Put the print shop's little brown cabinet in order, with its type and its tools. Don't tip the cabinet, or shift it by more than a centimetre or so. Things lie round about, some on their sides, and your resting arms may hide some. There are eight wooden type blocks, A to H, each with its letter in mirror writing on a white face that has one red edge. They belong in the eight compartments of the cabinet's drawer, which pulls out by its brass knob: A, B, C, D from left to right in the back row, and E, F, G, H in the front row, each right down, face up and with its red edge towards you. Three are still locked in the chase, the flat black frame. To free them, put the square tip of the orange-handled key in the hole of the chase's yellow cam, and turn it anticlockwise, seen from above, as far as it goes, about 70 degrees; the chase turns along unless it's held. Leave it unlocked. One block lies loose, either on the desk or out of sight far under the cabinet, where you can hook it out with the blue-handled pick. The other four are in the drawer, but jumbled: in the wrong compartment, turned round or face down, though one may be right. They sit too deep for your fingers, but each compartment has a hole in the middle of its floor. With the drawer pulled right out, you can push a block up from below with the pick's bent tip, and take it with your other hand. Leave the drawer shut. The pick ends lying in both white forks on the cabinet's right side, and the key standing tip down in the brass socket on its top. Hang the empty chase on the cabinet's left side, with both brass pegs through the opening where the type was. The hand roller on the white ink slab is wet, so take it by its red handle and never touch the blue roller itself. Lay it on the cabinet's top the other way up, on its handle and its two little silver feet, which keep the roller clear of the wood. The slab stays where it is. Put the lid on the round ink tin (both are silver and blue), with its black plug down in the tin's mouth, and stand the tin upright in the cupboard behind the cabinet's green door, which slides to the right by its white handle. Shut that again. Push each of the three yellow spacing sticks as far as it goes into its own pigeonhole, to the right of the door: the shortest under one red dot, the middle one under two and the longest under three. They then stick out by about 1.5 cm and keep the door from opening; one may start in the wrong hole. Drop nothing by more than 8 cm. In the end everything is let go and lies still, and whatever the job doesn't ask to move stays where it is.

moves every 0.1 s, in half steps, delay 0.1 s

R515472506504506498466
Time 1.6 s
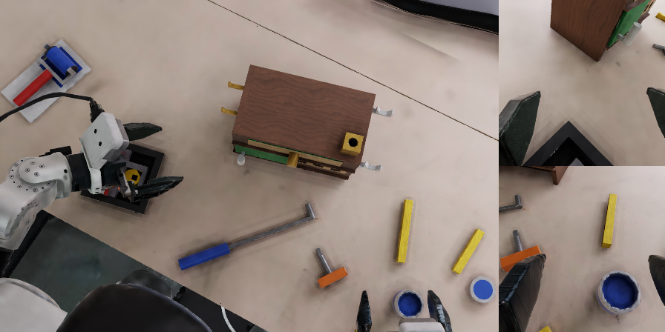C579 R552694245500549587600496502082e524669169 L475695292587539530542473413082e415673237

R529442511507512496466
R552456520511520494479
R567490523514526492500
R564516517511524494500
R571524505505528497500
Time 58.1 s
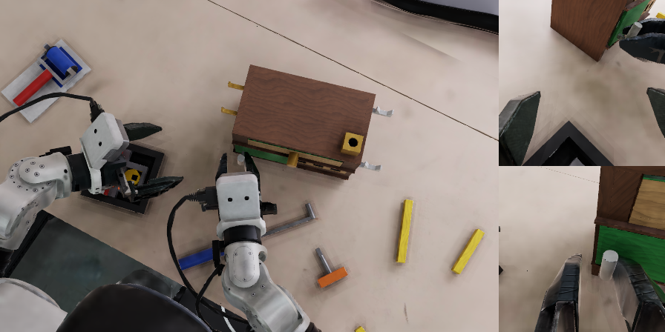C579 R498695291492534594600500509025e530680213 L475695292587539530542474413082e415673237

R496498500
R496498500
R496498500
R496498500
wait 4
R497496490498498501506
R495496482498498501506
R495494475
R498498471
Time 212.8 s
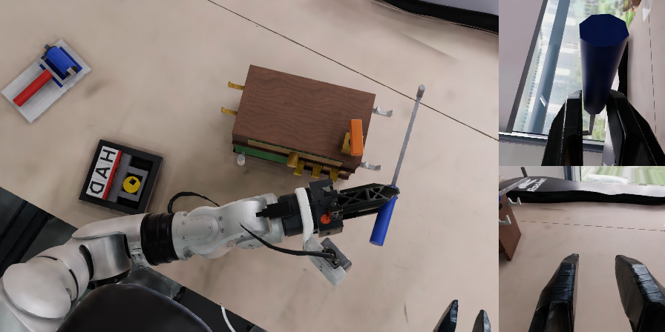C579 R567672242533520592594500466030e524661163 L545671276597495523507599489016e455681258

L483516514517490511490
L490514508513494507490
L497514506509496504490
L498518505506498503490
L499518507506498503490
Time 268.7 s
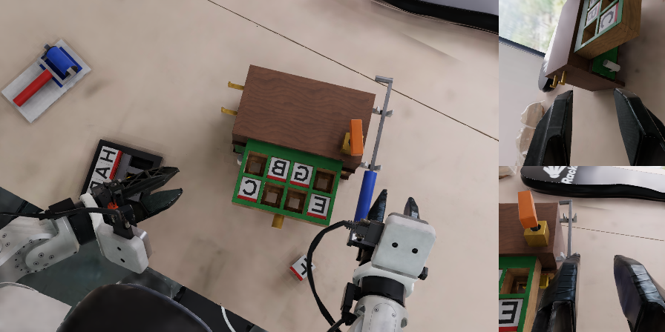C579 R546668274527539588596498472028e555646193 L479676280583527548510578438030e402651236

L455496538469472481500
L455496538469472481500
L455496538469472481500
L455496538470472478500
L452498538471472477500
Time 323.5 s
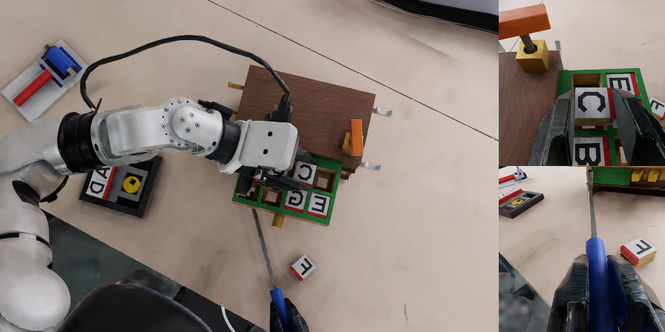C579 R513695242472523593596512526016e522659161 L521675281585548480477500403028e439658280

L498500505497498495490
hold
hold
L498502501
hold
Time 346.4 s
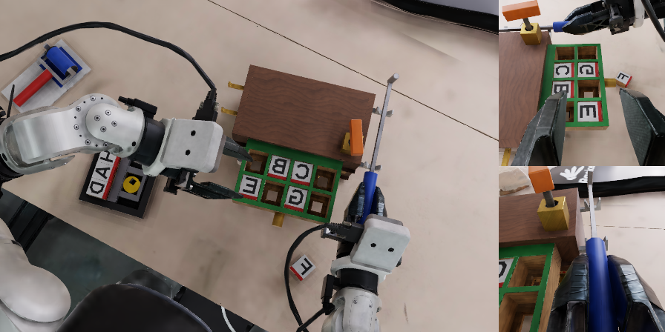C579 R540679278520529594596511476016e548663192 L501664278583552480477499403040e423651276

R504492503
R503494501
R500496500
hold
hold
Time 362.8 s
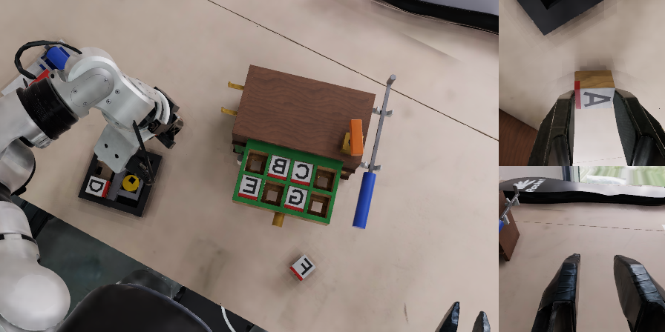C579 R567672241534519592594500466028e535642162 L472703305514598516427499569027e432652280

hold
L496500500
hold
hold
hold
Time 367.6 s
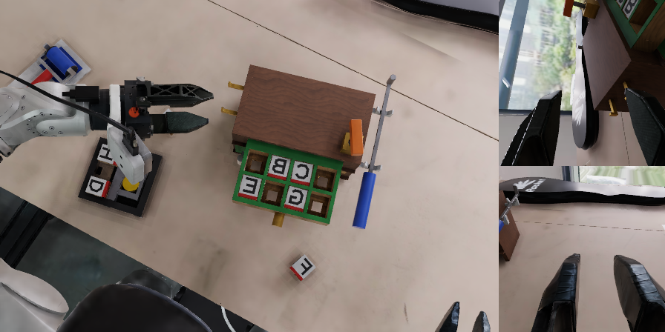C579 R567672241534519592594500466028e535642162 L489668299598520508484594471048e413653266

L499494503489490492500
L497490506478482485500
L496488509473476480500
L496484514472476479500
L494488515471474480500
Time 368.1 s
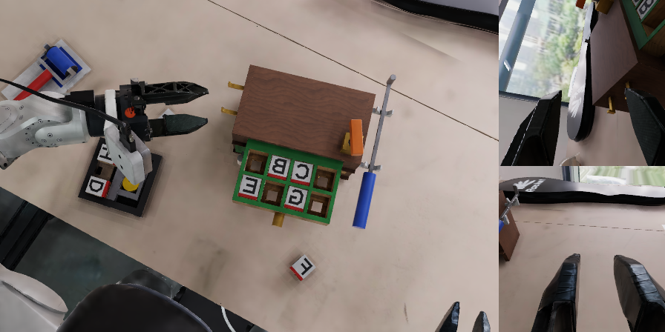C579 R567672241534519592594500466028e535642162 L488668300598513517495590458048e412653263

L492490514471474480500
L491496512470474482500
L491496512470474482500
L489500513469474485500
L487504514467474486500
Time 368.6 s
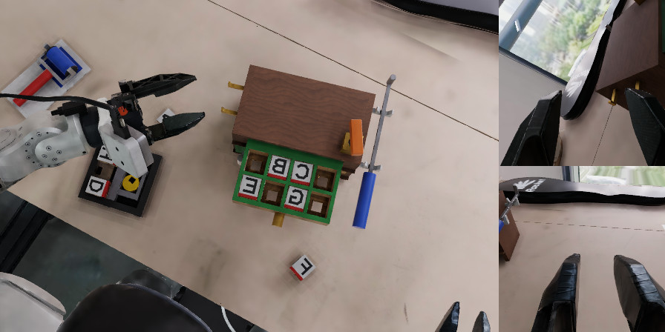C579 R567672241534519592594500466028e535642162 L486667303594505534518577439048e409654259

L486508512468476488500
L485512510468476488500
L484516509466476489500
L485518506466476491500
L483524502464476492500
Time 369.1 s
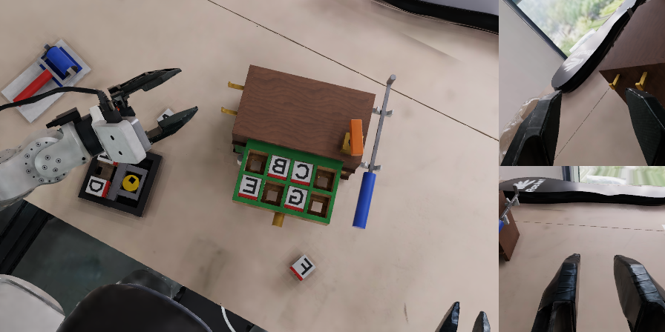C579 R567672241534519592594500466028e535642162 L482669306586507550538558427048e407654256

L484528500465476494500
L483532498465476494500
L484536495464478497500
L483542493462480498500
L482544492462480501500e497508486
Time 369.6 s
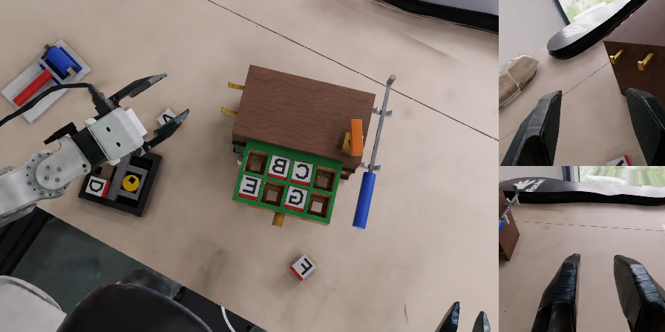C579 R567672241534519592594500466028e535642162 L478676307575521563556532423048e406654253

L482550487462480501500e499510485
L481552486462480501500
L482554485462482502500
L485552485464484501500
L491542487472490504500
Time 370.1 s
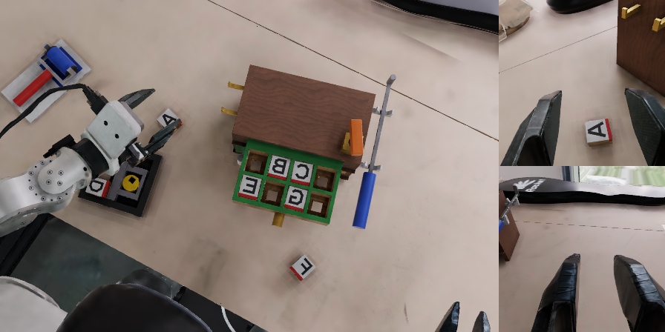C579 R567672241534519592594500466028e535642162 L473686306565537566567513427048e406655251

L497536490480494502500
L500532496488498502500
L501532497489498501500
L500530496490498503500
L502526495492498502500
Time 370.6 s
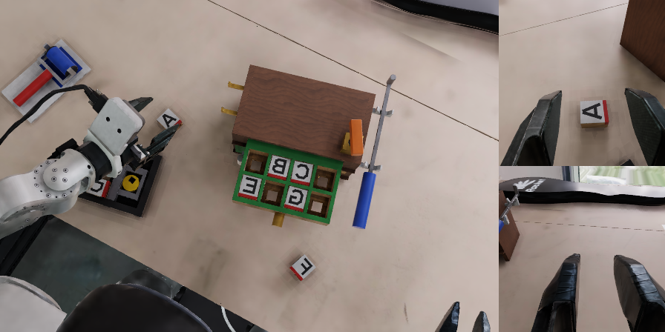C579 R567672241534519592594500466028e535642162 L472692305561545565572503431048e407657252

L502524495493500504500
L503524496493500504500
L502522495493500504500
L502516495
L502510495
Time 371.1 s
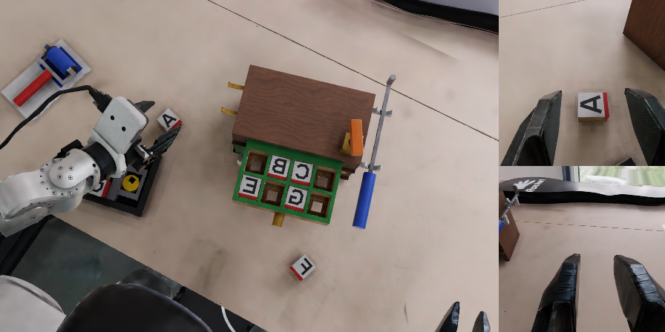C579 R567672241534519592594500466028e535642162 L472696305559549564573500432048e408659252

L503506494
L503504494
L504504495
L503502496
L503500496
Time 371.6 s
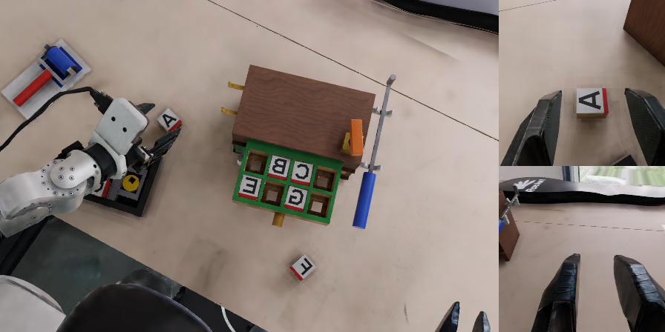C579 R567672241534519592594500466028e535642162 L472697305559550563573500432048e408659252

hold
hold
hold
hold
hold
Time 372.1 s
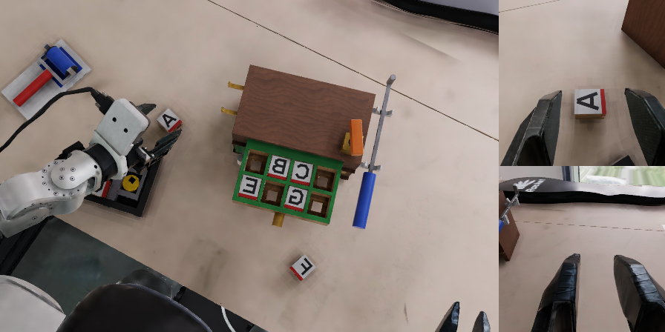C579 R567672241534519592594500466028e535642162 L472697305559550563573500431048e408659252

L503510505
L506518511502502499500
L506522515
L501514511
L503510510
L505510509
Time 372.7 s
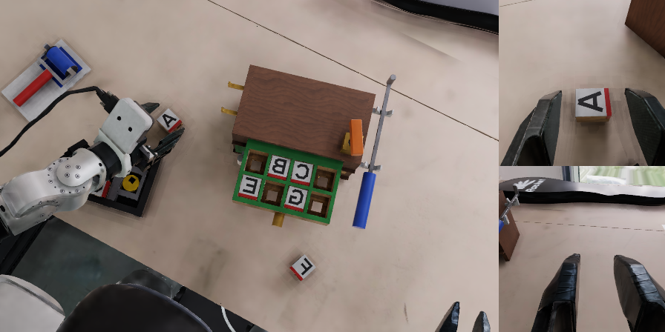C579 R567672241534519592594500466028e535642162 L473700306560550563572500431048e410662253

L508512510
L507514508
L507512508
L504508507
L503502505
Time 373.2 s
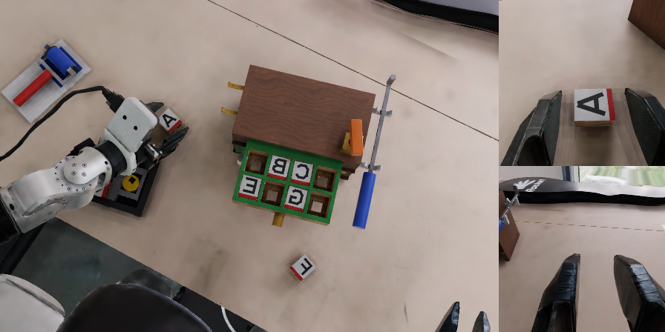C579 R567672241534519592594500466028e535642162 L474703307560550563572500431048e411664253

L502498504
L502498504
L502496504
L502496504
L502498504
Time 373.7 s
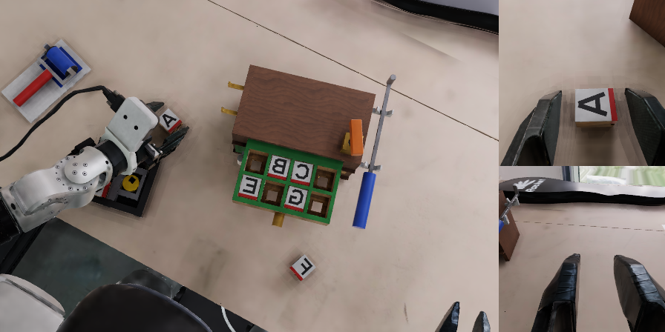C579 R567672241534519592594500466028e535642162 L474703308560550563572500431048e411664253

hold
hold
hold
hold
L500500500500500500460
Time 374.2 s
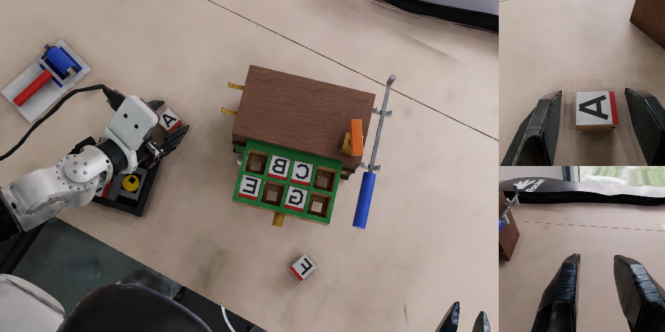C579 R567672241534519592594500466028e535642162 L474703308560549563572500431048e412664253

L500500500500500500460
L500500500500500500465
L500500500500500500474
L500500500500500500474
L500500500500500500474
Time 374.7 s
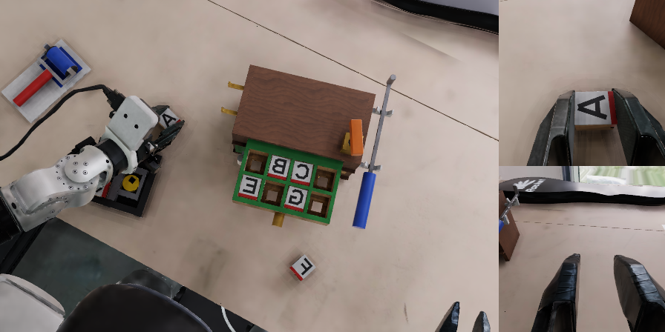C579 R567672241534519592594500466028e535642162 L474703308560549563572500431028e411664253

L500488500
L500476500
L501460497
L501454497500502500490
L517432486500516500490
L533412477500530500490
L545404466498540501490
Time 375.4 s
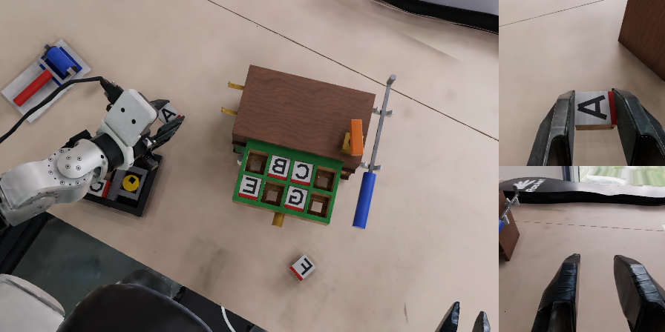C579 R567672241534519592594500466028e535642162 L476693307563549560568502427028e410658256

L551404463497542499490
L551416463497542499490
L549426464497542499490
L547442465497542499490
L543454465496542502490
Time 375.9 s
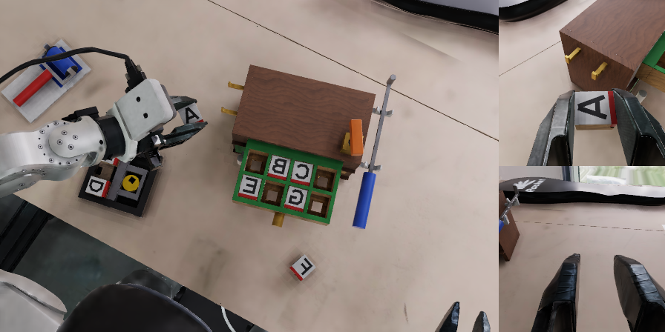C579 R567672241534519592594500466028e535642162 L487673300579548537541503409028e410647264

L541472466495542503490
L537484468494540506490
L537498468496540505490
L537508471497540506490
L536518474497538506490
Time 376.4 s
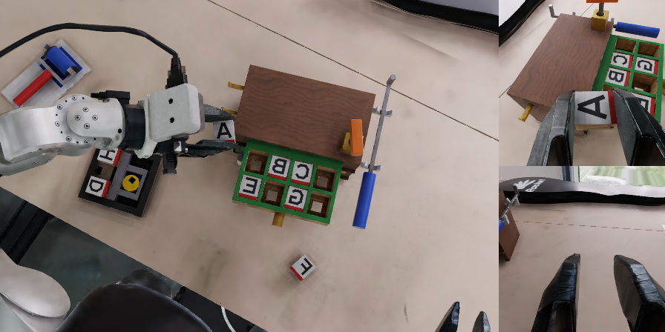C579 R567672241534519592594500466028e535642162 L499666291588547507507501400028e416645271

L532522480498534505490
L523522488498524505490
L515522494500516504490
L510520497501510502490
L509518500503508501490
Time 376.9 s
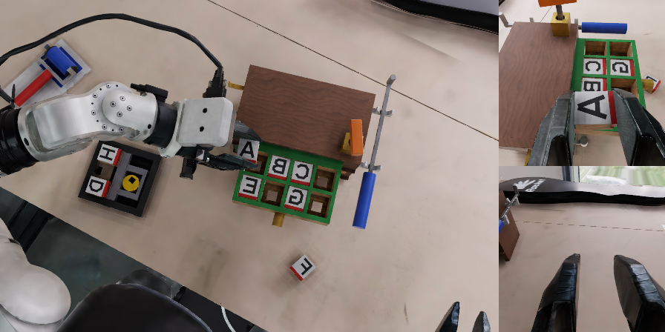C579 R567672241534519592594500466028e535642162 L505670286586550487485499401028e423650276

L510514501502506499490
L508512502502506499490
L510508501502506499490
L510508501502506499490
L508506502
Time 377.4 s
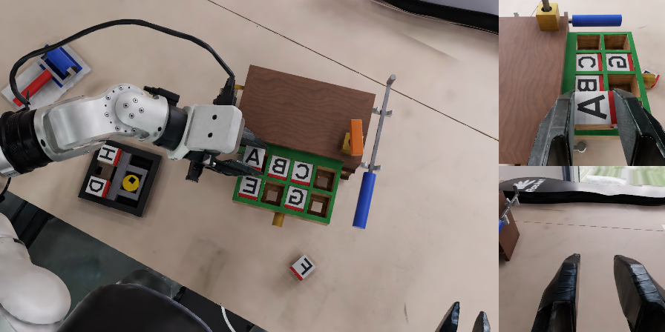C579 R567672241534519592594500466028e535642162 L507674285585550481479499402028e425652277

L505502504
L503496505
L503496505
L503494505
L501494506
L501494506
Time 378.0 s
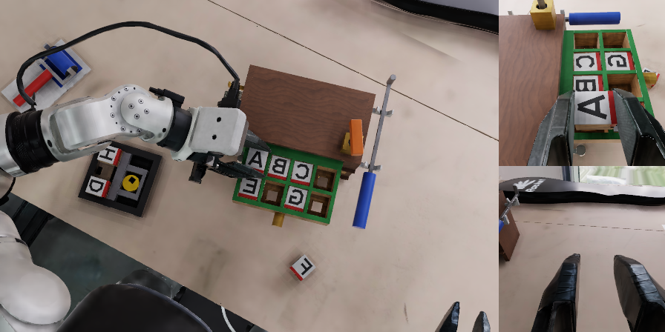C579 R567672241534519592594500466028e535642162 L507675284584550480478499403028e426653277

L500496504
L502496504
L501496502
hold
hold
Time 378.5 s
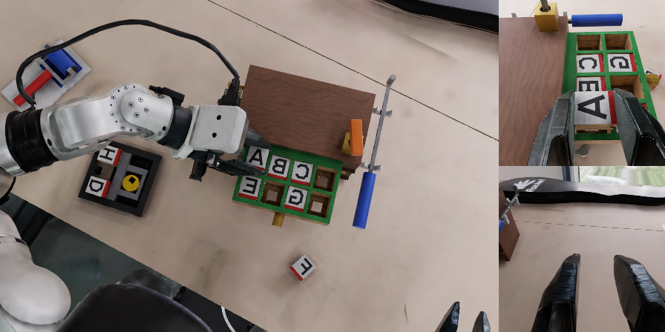C579 R567672241534519592594500466028e535642162 L507674285585550481478500402028e426653277

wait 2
L498504501
L497508499501502502490
L497510499
L497512499
L499512498
L499514498
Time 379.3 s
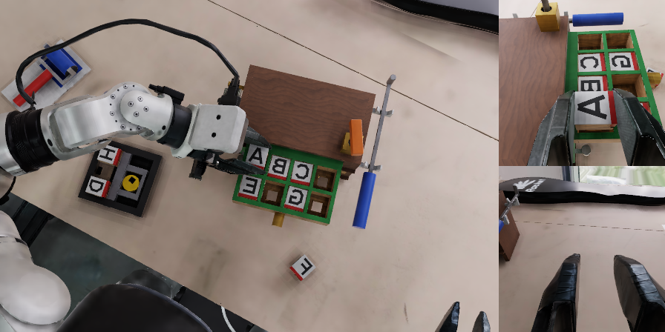C579 R567672241534519592594500466028e535642162 L507675285585550481478501403028e426653277

L498516496
L498516496
L498514496
L500514496
L498516496
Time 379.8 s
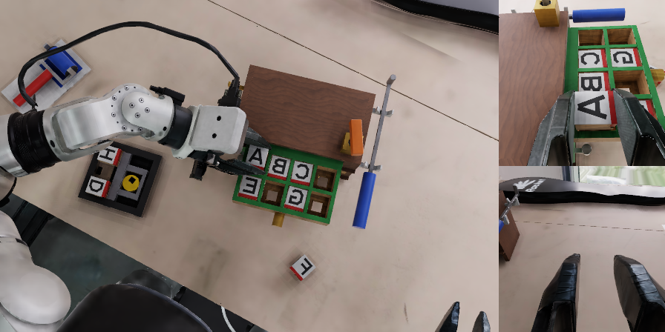C579 R567672241534519592594500466028e535642162 L507676285585550481478501403028e426653277

L498516496
L499514498
L499510498
L499508498
L498508496
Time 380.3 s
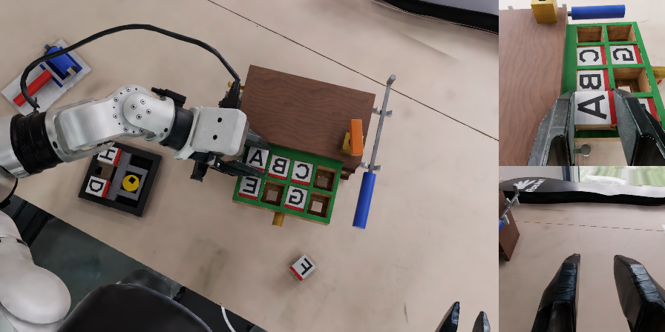C579 R567672241534519592594500466028e535642162 L507677285585550481477501403028e426654277

L498508496
L499506498
hold
hold
hold
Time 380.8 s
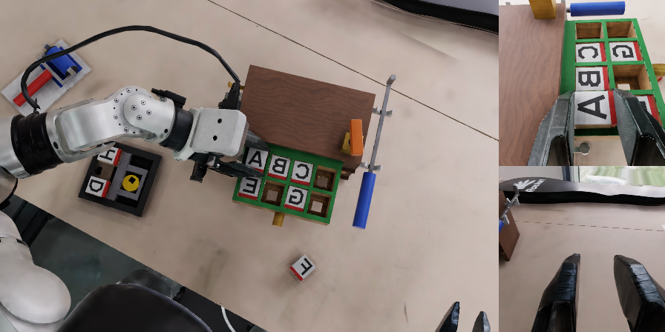C579 R567672241534519592594500466028e535642162 L507678285584550480477500403028e426654277

hold
L500500500500500500514
L500500500500500500506
hold
hold
hold
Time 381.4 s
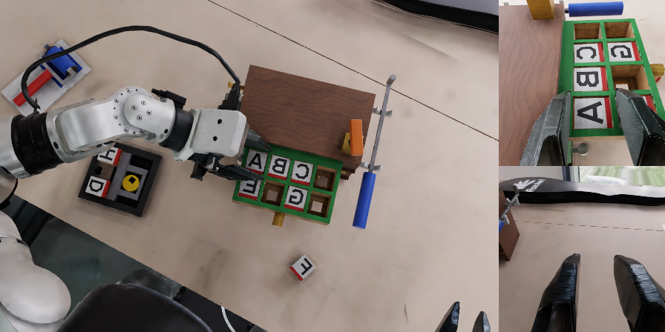C579 R567672241534519592594500466028e535642162 L507678285584550480477500403034e426654277

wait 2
L497492499
L496484500
L489470501
L488456502501498497500
L474462498501484490500
L463474495503472485500
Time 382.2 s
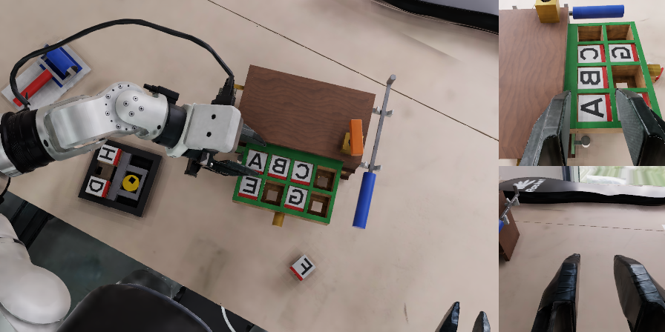C579 R567672241534519592594500466028e535642162 L505675286584551483479501402034e424652276

L459488493503464480500
L467484493507464476500
L467486493509464475500
L465488494510464476500
L460490497511462478500
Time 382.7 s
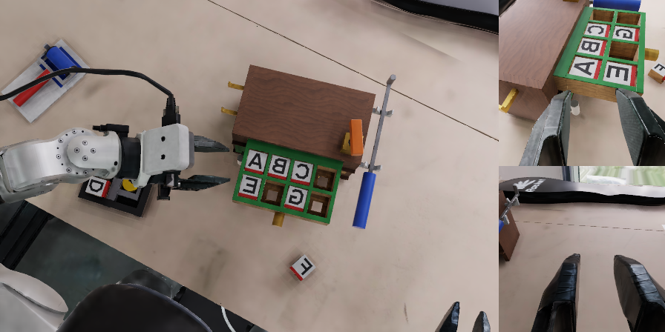C579 R567672241534519592594500466028e535642162 L493678283591541510511500401034e410649262

L453496498510462481500
L444500494510462485500
L439504492507460487500
L433508491505462493500
L431512490503462494500
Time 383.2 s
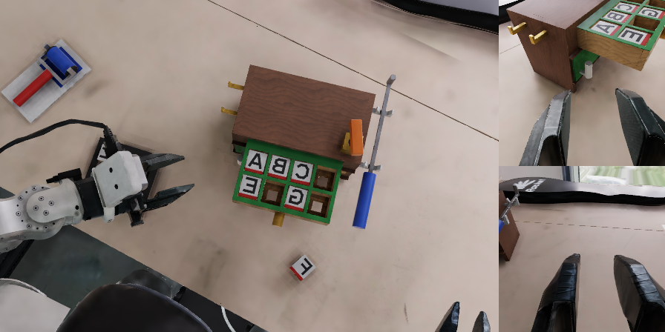C579 R567672241534519592594500466028e535642162 L481682282586535537539501408034e403647247

L455506493503476496500
L454510491499476498500
L443520488494470501500
L433526486490460503500
L440522487493460504500
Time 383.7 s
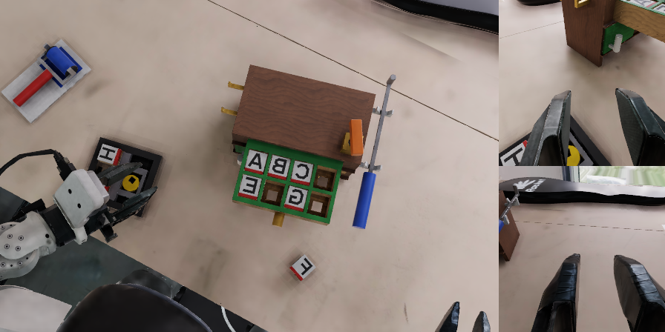C579 R567672241534519592594500466028e535642162 L467685281574534558561499421034e401645234

L451520486491462505500
L456522483489462504500
L463520482487462505500
L464520481485460506500
L467522482483460507500
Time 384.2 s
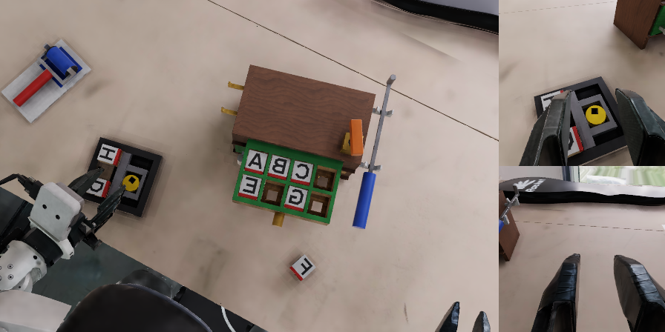C579 R567672241534519592594500466028e535642162 L455689281549540578585500447034e402645223

L470522482485464506500
L479518482487476505500
L488518486490484503500
L494520489491490500500
L498522492491490500500e499512507
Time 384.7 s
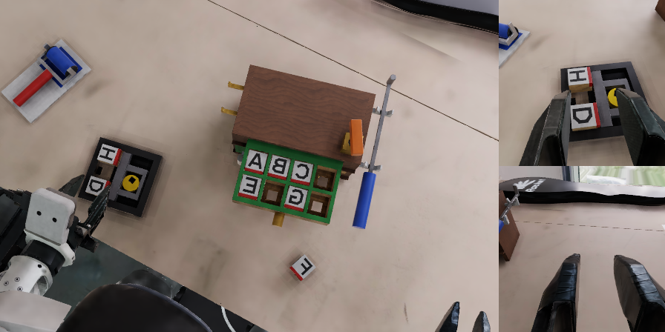C579 R567672241534519592594500466028e535642162 L450692281532544584593500464034e403647219

L495524491492490502500e499510510
L496526489489490501500
L494526489491490500500
L496522489490492499500
L500518487491496500500
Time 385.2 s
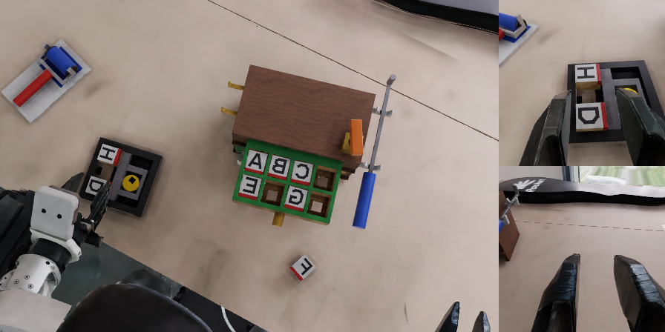C579 R567672241534519592594500466028e535642162 L449694282526545585595502470034e404650220

L501512486491500500500
L503510485493500499500
L503508485492500498500
L503508485492500498500
L502506487
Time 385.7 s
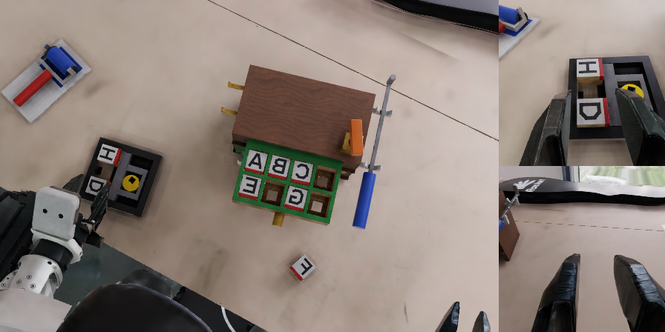C579 R567672241534519592594500466028e535642162 L448696282524547585596501472034e404651220

L503502494
L503500496
hold
hold
hold
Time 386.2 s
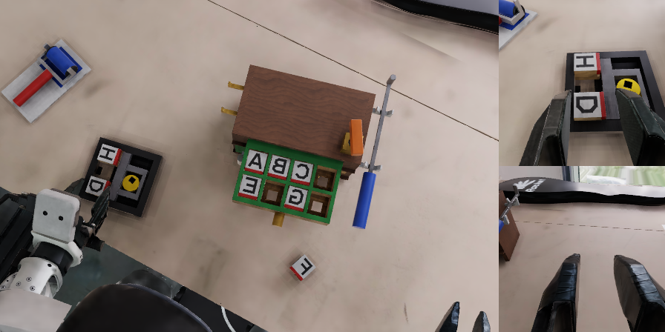C579 R567672241534519592594500466028e535642162 L449696281525549584596500472034e404650220

hold
L500500500501500502515
L500500500501500502515
L500500500500500500510
hold
hold
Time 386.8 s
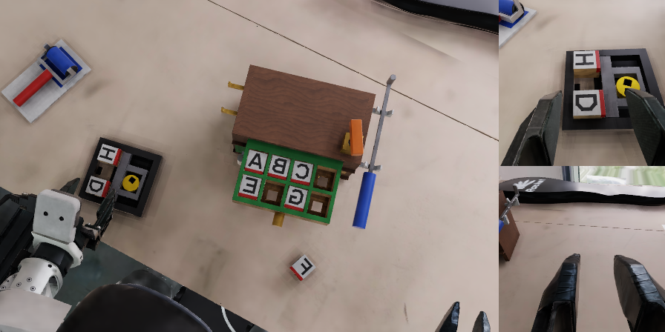C579 R567672241534519592594500466028e535642162 L449696280525549583596500471048e404651220

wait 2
L498508505
L499516510501498502500
L497524511
L496520505
L496520502
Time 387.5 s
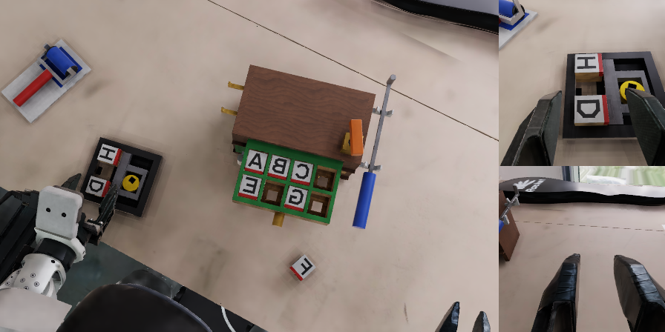C579 R567672241534519592594500466028e535642162 L449698282524548585596501472048e404653221

L499518503
L501520506
L501522506
L502520504
L500514500
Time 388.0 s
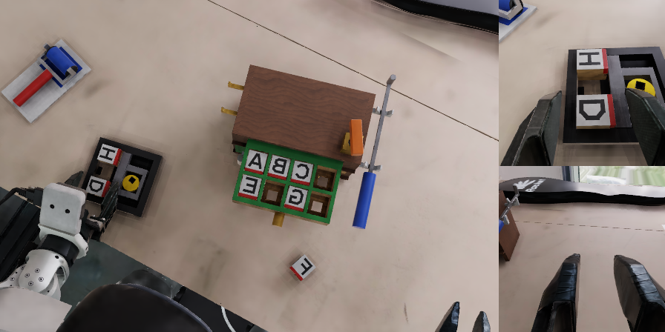C579 R567672241534519592594500466028e535642162 L449701284523548585596501473048e405655221

L499508498
L500506500
L500504500
L500504500
hold
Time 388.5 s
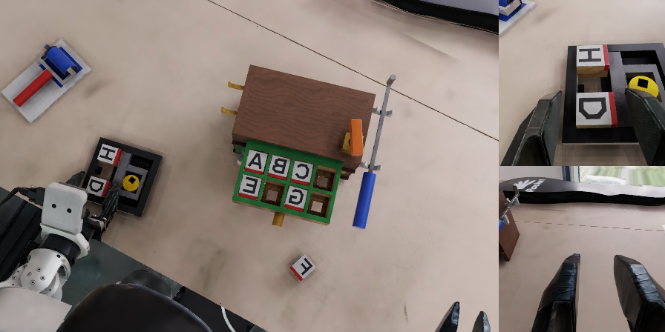C579 R567672241534519592594500466028e535642162 L449702284523549584596502473048e405656222

hold
hold
L500502500501500502460
L500500500501500502460
L500500500500500500465
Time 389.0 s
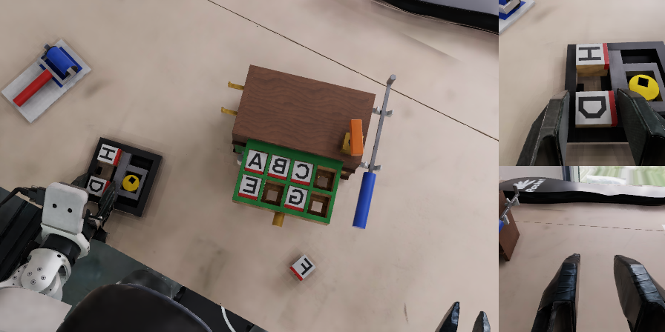C579 R567672241534519592594500466028e535642162 L449702284523549584596501473028e406656222

L500500500500500500474
L500500500500500500474
L500500500500500500474
L500488500
L500476500
L505460502
